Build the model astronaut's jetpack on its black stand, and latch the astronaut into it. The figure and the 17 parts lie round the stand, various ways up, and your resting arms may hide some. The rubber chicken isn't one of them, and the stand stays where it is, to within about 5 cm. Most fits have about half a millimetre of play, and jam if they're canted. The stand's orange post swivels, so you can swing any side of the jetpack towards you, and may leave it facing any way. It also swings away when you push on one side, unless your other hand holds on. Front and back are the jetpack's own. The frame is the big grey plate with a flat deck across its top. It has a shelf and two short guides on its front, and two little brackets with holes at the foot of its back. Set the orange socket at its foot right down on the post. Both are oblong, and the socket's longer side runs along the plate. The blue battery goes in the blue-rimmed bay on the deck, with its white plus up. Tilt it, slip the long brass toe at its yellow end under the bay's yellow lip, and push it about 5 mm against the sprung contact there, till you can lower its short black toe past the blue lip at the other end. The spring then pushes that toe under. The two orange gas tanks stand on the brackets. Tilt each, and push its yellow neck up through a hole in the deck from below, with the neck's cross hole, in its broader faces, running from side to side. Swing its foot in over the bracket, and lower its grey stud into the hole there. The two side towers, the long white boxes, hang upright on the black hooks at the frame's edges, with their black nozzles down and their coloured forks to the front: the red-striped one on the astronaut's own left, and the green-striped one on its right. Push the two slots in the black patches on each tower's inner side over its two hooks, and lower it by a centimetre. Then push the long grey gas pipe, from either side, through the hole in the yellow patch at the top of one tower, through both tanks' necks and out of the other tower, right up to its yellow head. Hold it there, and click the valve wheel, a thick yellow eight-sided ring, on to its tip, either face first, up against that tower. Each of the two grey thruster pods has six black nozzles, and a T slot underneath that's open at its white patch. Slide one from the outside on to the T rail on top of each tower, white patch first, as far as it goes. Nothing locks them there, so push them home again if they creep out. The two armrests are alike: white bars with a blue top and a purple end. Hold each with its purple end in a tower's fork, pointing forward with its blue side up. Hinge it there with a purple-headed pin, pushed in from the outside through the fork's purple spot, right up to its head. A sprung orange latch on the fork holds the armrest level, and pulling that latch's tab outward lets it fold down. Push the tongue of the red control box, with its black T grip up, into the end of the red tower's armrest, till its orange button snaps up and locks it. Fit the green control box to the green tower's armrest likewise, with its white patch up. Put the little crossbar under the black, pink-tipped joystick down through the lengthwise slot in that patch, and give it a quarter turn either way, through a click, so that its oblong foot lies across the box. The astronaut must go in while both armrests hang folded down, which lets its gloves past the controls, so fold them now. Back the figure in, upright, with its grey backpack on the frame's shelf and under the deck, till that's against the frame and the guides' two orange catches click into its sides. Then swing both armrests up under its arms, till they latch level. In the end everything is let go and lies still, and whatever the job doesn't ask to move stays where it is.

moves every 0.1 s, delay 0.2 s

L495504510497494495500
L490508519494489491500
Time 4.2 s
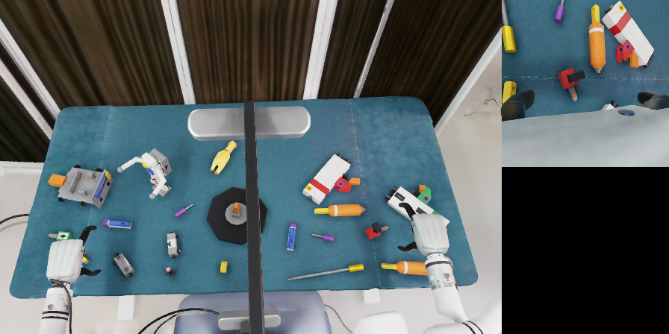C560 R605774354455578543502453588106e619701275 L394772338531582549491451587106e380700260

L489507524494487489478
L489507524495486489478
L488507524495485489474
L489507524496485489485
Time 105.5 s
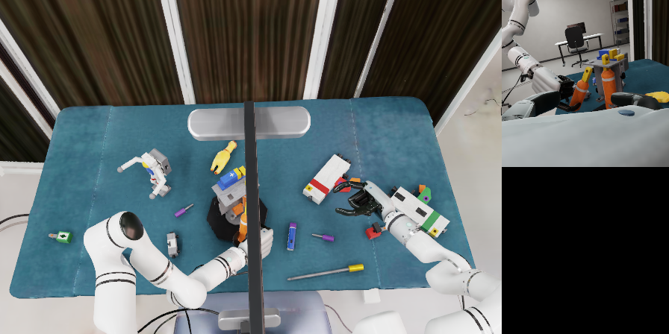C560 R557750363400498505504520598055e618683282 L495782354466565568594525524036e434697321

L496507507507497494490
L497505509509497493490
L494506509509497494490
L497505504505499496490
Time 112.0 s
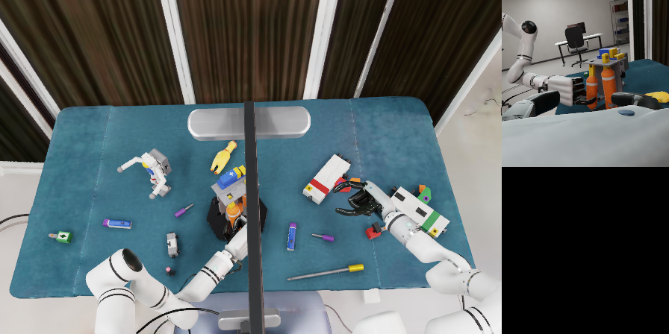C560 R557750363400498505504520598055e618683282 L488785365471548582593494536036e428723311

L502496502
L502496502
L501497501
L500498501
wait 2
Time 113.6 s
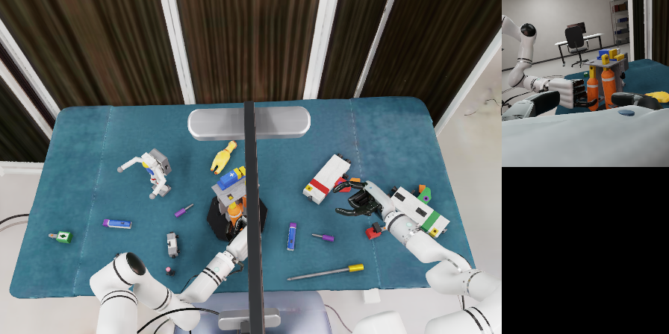C560 R557750363400498505504520598055e618683282 L489786365471547584593492536035e429726310

L498504499
L499504499
L499504499
L499504499
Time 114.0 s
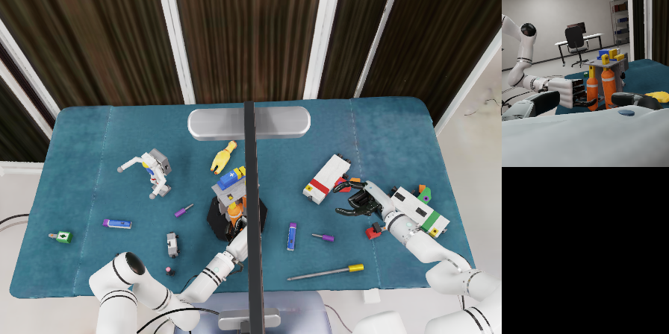C560 R557750363400498505504520598055e618683282 L489786365472547583593492536035e429725310

L499504499
L499503499
L499502499
hold
hold
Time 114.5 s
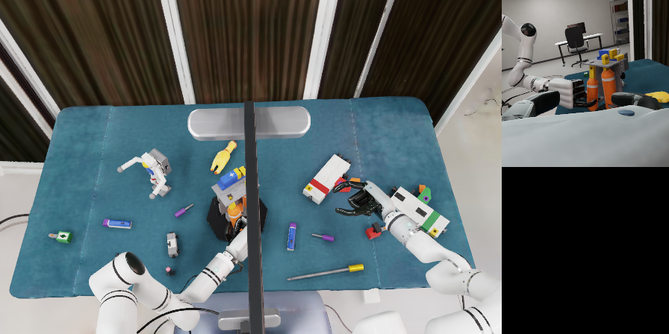C560 R557750363400498505504520598055e618683282 L489787365471548583593493536035e429725310

hold
L501499499
L502497500
L501494501
L500492503
L499491504502500500490
L499490504
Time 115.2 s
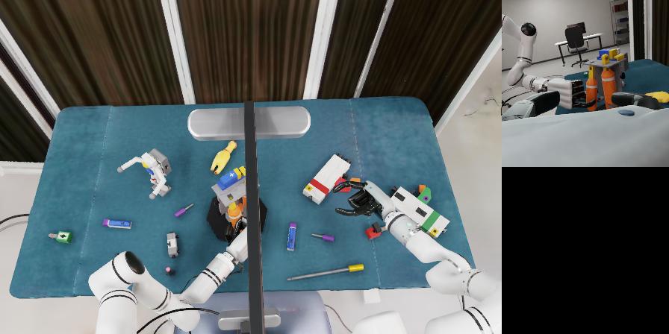C560 R557750363400498505504520598056e618683282 L489786364471548583593493536035e429725310

L500493503
L500494503
L501495503
L501495503
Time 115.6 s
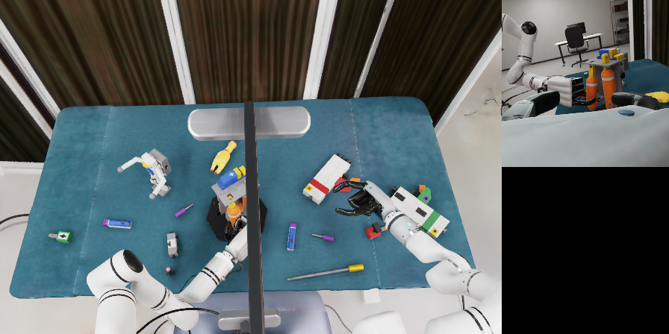C560 R557750363400498505504520598056e618683282 L489785364471548583593494536035e428724311

L501495503
L501495503
L500496502
L500497501
L500498501
hold
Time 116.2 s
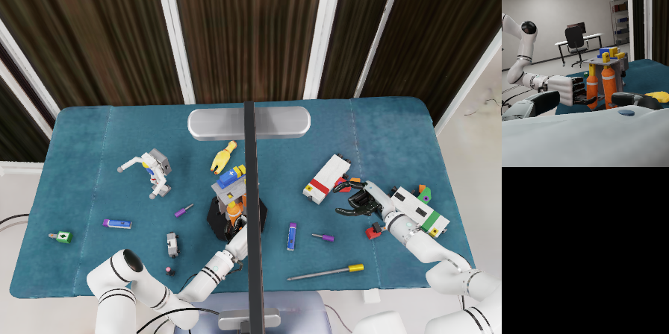C560 R557750363400498505504520598056e618683282 L489784365471547583593493536035e428724311

hold
L501503499
L501506498
L501507498
L500509496
L500510496
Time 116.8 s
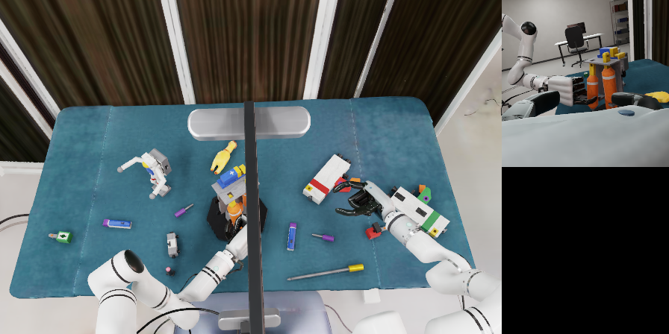C560 R557750363400498505504520598056e618683282 L489784365471546584593492536035e429724310

L500511495498500501490
L499507497
L498504497
L498504498
